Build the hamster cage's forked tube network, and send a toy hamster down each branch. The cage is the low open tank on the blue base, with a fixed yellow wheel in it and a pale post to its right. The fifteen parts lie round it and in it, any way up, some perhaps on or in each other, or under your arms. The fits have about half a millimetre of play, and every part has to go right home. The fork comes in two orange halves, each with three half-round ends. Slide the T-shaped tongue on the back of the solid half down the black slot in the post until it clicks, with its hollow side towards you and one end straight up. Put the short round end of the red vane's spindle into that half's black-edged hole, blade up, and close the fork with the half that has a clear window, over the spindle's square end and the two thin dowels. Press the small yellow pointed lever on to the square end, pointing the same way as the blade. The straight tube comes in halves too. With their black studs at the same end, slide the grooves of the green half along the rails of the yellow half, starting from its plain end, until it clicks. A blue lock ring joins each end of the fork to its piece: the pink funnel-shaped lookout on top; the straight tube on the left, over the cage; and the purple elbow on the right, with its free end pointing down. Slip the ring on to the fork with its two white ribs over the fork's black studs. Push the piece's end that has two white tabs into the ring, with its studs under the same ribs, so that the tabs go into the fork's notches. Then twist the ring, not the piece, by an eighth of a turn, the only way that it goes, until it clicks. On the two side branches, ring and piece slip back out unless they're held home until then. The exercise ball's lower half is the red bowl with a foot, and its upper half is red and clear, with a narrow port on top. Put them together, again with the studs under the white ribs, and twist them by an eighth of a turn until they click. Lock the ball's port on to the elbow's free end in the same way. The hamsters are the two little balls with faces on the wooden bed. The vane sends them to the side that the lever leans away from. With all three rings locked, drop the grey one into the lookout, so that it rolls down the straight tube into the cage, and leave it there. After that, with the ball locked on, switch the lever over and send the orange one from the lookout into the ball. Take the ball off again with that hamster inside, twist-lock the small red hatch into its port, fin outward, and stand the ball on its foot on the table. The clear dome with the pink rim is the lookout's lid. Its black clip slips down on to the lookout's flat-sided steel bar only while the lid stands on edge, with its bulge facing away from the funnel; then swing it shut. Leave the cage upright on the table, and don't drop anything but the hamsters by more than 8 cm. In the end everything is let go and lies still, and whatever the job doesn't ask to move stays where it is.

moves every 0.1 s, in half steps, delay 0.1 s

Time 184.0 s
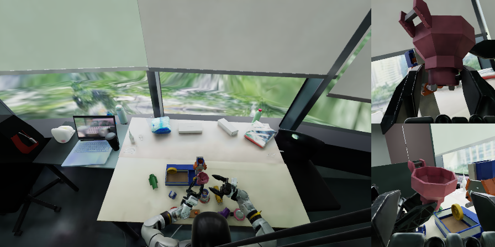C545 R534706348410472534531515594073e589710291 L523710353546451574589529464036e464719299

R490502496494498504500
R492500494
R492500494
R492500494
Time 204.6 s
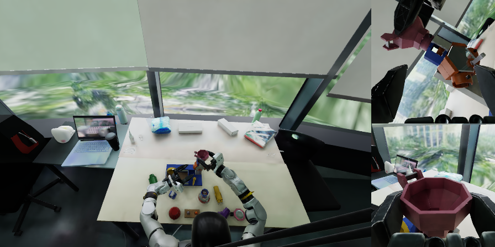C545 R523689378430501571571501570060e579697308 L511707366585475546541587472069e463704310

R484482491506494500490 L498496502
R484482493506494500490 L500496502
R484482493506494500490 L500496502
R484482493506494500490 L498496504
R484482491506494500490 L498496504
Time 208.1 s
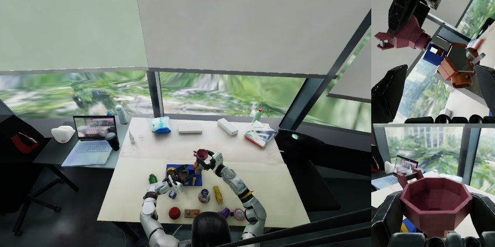C545 R522687377429501571571499571060e579696308 L511707366585474546541587472069e463704310

R494498494 L498496502
R494498494 L498496502
R494498494 L498496504
R494498496 L498496504
R494498496 L498496504
R494498496 L498496502
R494498496 L498496502
R494498496 L498496502
R494498496 L498496502
R494498496 L498494502
R494498496 L498494502
R494498496 L498494502
R494498496 L498496502
R494498496 L498496504
R500498498 L498496504
R504500500500500500490 L496496504
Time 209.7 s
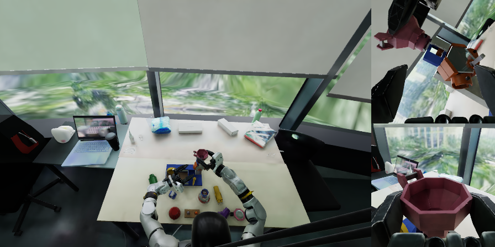C545 R522687377429501571571499571060e579696308 L511707366585474546541587472069e463704310

R502490500 L498494502
R502480500 L498494502
R502480500 L498494502
R508486506 L496496504
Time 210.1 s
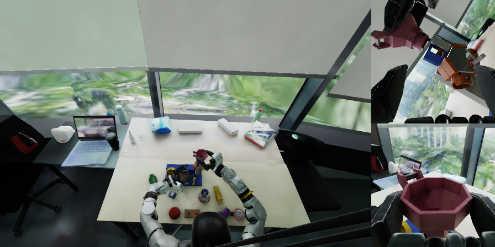C545 R521685376427501568568500573060e579696309 L511707366585474546541587472069e463704310

R514494509502506500490 L496496504
R514494509502506500490 L496496504
R514494509502508500490 L498496502
R514496509502508498490 L498496502
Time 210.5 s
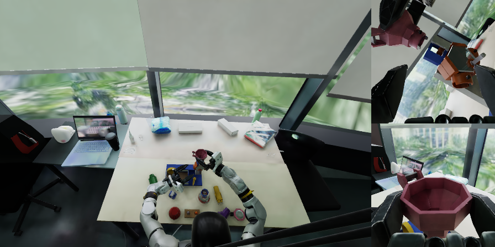C545 R520685376426501568568500574060e579695309 L511707366585474546541587472069e463704310

R514494509502508498490 L498496502
R514496509502508498490 L498496502
R514496509502508500490 L498496502
R514496509502508500490 L498496502
R515496511502508500490 L496496504
R515496511502508500490 L496496504
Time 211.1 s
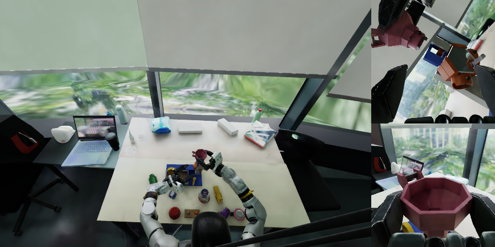C545 R520685376426501567567500574060e579695309 L511707366585474546541587472069e463704310

R517496511502508498490 L496496504
R517496511502508498490 L496496504
R514498509500508498490 L496496502
R517498511500508498490 L498496502
R514496509502508498490 L498494502
R514494509502508500490 L498496504
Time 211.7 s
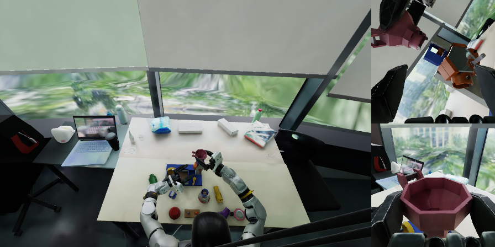C545 R520685376426501567567500574060e579695309 L511707366585474546541587472069e463704310

R514494509502508500490 L498496504
R514494509502508500490 L498496504
R514494509502508500490 L498496504
R517496511502508500490 L498496504
R516496509502508500490 L498496504
R517496511502508500490 L498496504
R517496511502508500490 L498496502
R517496511502508498490
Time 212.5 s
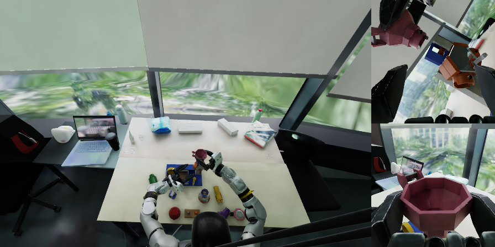C545 R520685376426501568568500574060e579695309 L511706366585474546542587473069e463704310

R517496511502508498490
R517498511502508498490
R517500511502510498490
R519502513502512498490
R519504513504512496490
R519506515504512496490
R519506513504510496490
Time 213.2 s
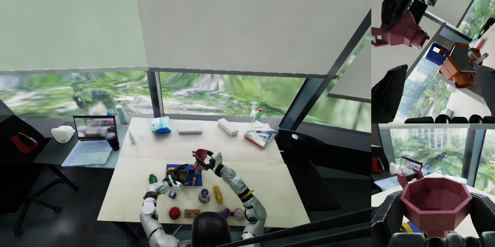C545 R521685376427500569569500573060e579695309 L511706366585474546542587473069e463704310

R517506513502510496490
R517506511502510496490
R517506511502510496490
R515504511502508496490
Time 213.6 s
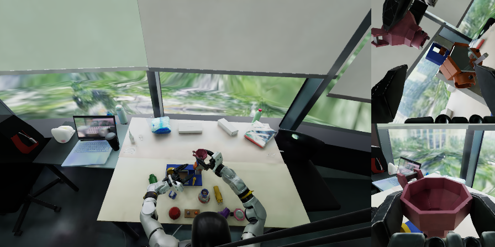C545 R521685376428500569569499572060e579696309 L511706366585474546542587473069e463704310

R515504511502508498490
R515504511502508498490
R515502511502508498490
R515504511500508496490
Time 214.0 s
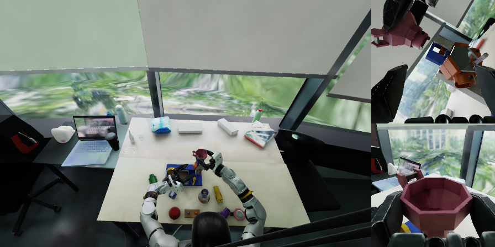C545 R521685376428499569569499572060e579696309 L511706366585474546542587473069e463704310

R517504511500508496490
R514504509502508496490
R514502509502508496490
R514500509502508496490
